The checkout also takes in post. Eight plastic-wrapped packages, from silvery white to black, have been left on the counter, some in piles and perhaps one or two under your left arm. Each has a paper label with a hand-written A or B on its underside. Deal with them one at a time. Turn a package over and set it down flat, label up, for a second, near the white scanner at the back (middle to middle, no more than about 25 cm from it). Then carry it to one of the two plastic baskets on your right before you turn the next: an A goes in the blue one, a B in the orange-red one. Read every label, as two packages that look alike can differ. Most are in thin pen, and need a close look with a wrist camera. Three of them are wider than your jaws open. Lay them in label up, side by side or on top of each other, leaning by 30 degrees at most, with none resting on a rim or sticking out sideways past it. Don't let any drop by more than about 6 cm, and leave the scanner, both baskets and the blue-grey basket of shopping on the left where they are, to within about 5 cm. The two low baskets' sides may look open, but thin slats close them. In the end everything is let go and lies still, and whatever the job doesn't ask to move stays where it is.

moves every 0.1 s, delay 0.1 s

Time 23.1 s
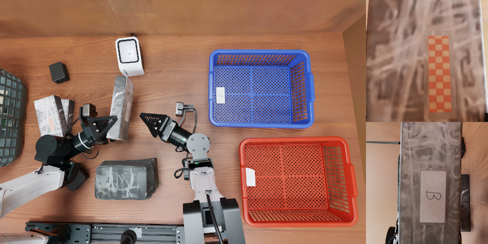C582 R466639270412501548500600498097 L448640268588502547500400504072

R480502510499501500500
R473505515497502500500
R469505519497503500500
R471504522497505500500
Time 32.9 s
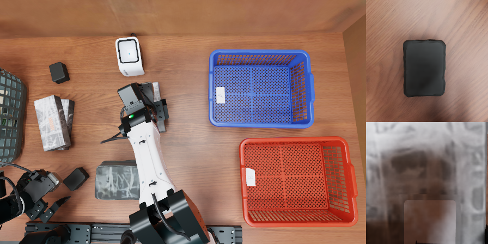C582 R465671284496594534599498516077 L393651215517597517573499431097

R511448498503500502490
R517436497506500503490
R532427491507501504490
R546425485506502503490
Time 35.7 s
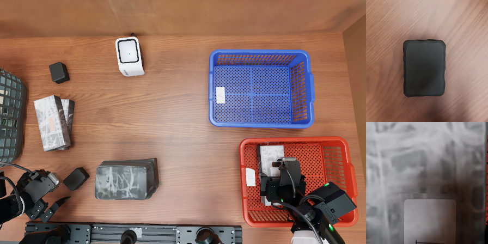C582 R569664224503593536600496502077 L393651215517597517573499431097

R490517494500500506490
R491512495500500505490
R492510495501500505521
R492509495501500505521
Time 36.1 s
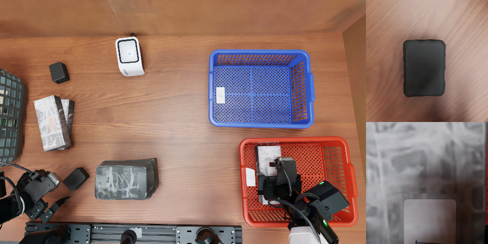C582 R569667224503593536600496502078 L393651215517597517573499431097

R491509495500500505518
R491510494500500505500
R493508495500500504500
R495505497
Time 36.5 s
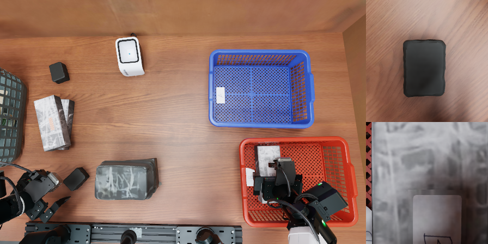C582 R567668224501593536600499502096 L393651215517597517573499431097

R498502499
hold
hold
hold
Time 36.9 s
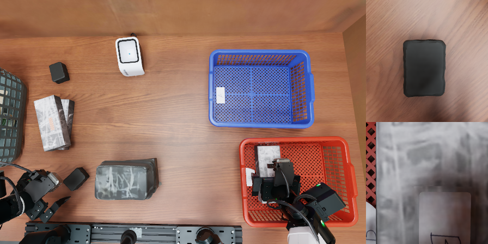C582 R567669223499593537600500502096 L393651215517597517573499431097

R500495500 L500505500500500500489
R500490500 L499510500500500500489
R500478500 L499523499499500500495
R502464501 L499535499
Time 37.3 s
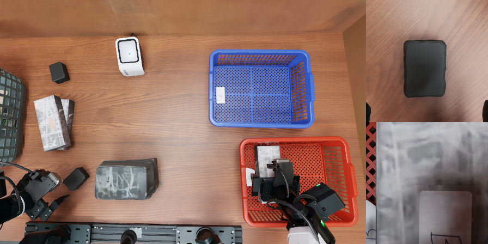C582 R565669222497593536600502502096 L393653216517597518573500432087

R508450506502500496500 L499541496
R514442509504500493500 L499541495
R514448510505500493500 L499536494
R511457508505500493500 L500531494
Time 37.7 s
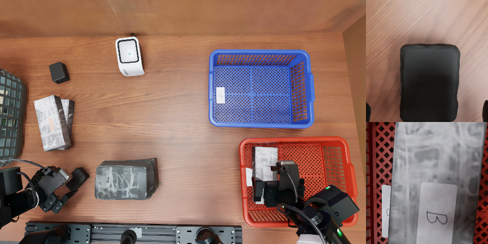C582 R564660221493594533600507502097 L393663217518597518574499432087

R508470506504500494500 L500523494
R507477505503500495500 L500518495
R507481505503500495500 L499512495
R507482505503500495500 L499508496
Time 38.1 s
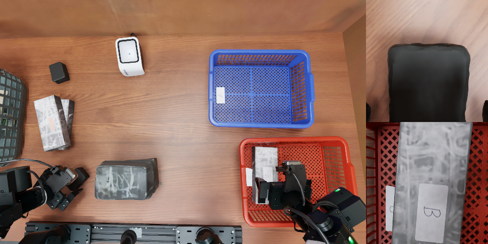C582 R565654222495594534600505502097 L393671216518597517574498432087

R507483505503500495500 L499505496
R507483505503500495500 L499505496
R505486504503500496500 L499505497
R503491502 L499505497
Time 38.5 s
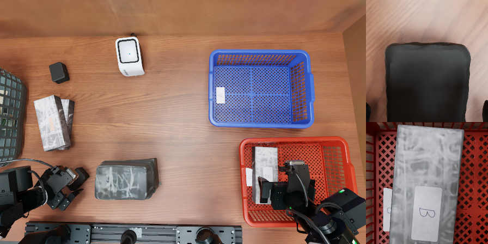C582 R566651223497593536600502502097 L393671216518597517574498432087

R501496501 L499504497
L499502498
hold
hold
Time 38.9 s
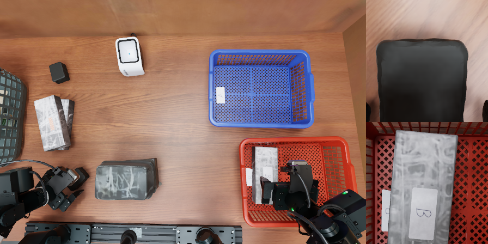C582 R567649223499593537600501502097 L393672215518597516573498431087

hold
L499500500500500500460
L500500500500500500460
L500500500500500500460
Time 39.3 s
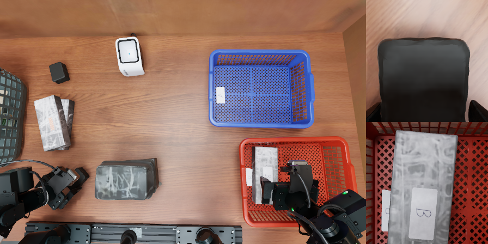C582 R567649223499593537600501502097 L393672215518597516573498431059

L500500500500500500460
L500500500500500500460
L500500500500500500460
R497498501501501500500 L500494500
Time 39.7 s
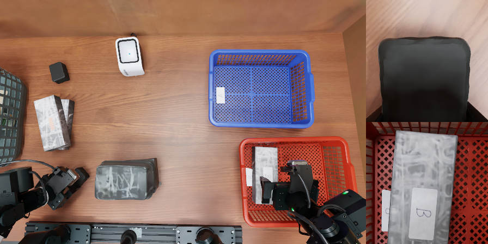C582 R567649223499593537600501502097 L393672215518597516573498431053

R494496502502502500500 L500488500
R481487507506505502500 L501476504501499499490
R469481512510509505500 L501463511504498499490
R450477519515512511489 L504456531509492496490
R437477523518515516489 L508455543512487492490
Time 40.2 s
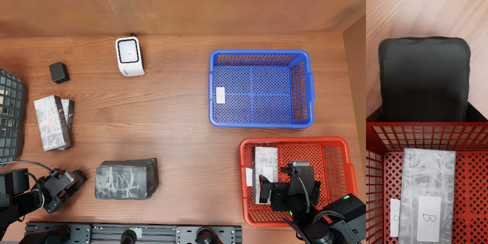C582 R562642226502589545600498498094 L393667214517597515573497432053

R427479527521517524494 L516455557513478484490
R423482528522517530500 L524455567514473478490
R420488527519515539500 L534453576515469470490
R419494526515512545500 L540452576513468463490
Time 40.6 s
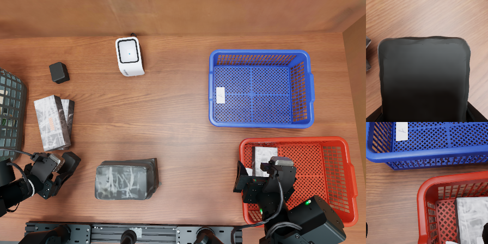C582 R541630237498572569599512491086 L396655233523591534585498447053

R418500525510507551500 L547454572509469455490
R418506523505503554500 L552455567505471450490
R418513521498498556500 L558459558500477445490
R419519519492493556500 L561461550497481441490
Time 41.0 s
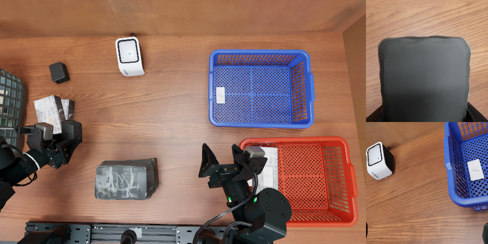C582 R515622250472544585586551502086 L409644258542570558591470471053

R422527518485488554500 L563468537491489439490
R425536516478484552500 L564477525486495439490
R427543515473480547500 L564495508478504440490
R429547513470476543500 L563509495473510442490
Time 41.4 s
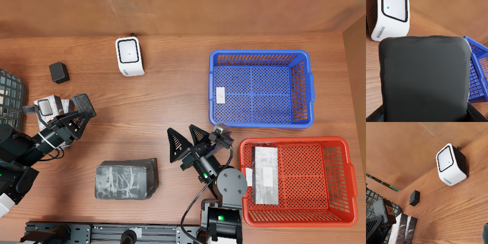C582 R490622262440516578550584521086 L427632274565533568562425477053

R436550509468475537500 L556521485470515449490
R442547508468475531500 L550527479470518456490
R458531506475481522500 L537525480473516468490
R471522502480486515500 L526522483477513479490
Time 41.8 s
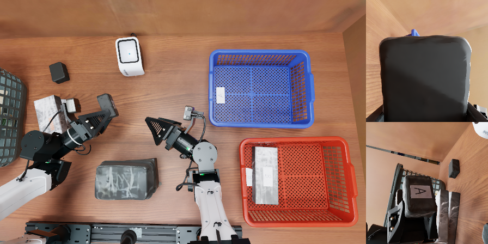C582 R471634269418503557512599512086 L443636273583506556515402487053

R484513498487493509500 L516511489484509488490
R490510498491496505500 L510503493491506493490
R494510497493498502500 L508500495495504496490
R495510498495499501500 L508500496497504497490
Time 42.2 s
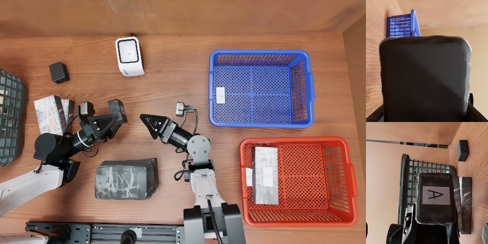C582 R466636269413500550501600503086 L447640270587503550503400501053

R496510499495500501500 L507501496498503498490
R496510499496500501500 L507501496498503499490
R497508499497500500500 L506500497
R499506500 L503500499
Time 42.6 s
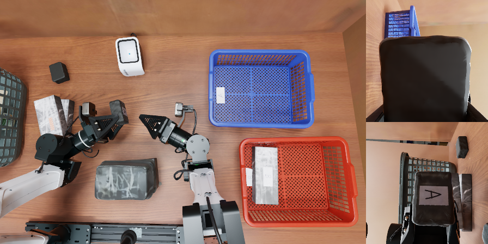C582 R465638269412500548500600500086 L448640269588502548501400503053

R500503501
R500503501
R500503501
hold
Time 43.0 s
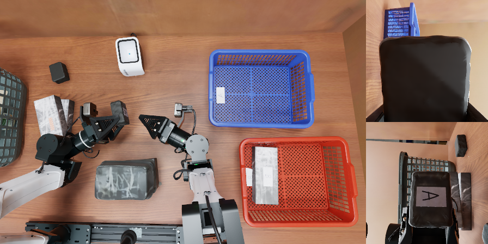C582 R465638269412501548500600499086 L448639269588502547501400503053

hold
hold
hold
hold
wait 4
